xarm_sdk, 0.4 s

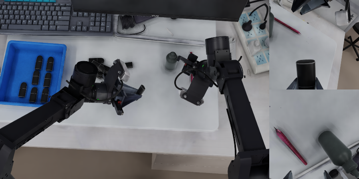R 441 -174 91, 35 29 -89, 23 89 39, 37. L 340 -9 106, 21 -89 -40, -81 -39 44, 20. Camera -1 -39 1110, 33 3 -94, 10 -99 0
right.set_servo_cartesian([441.1, -173.9, 91.3, 156.5, 14.3, 159.4])
right.set_gripper_position(357)
left.set_servo_cartesian([339.8, -8.8, 106.2, 132.5, -53.2, -23.3])
left.set_gripper_position(191)

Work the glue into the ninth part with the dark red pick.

right.set_servo_cartesian([441.0, -183.0, 77.6, 172.9, 14.9, 177.0])
right.set_gripper_position(240)
left.set_servo_cartesian([340.0, -8.9, 106.2, 132.5, -53.3, -23.4])
left.set_gripper_position(79)
